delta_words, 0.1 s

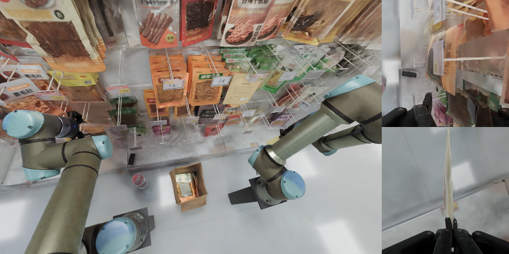R 782 977 502, -9 99 5, -98 -10 19, 2. L -433 660 338, -8 89 45, -16 -45 88, 54. Camera 1314, 8 87 49, 100 -9 0

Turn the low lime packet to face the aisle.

R right 11 down 3 away 7 tipnear 1 cw 11 tipleft 3 close 2 L right 0 open 1
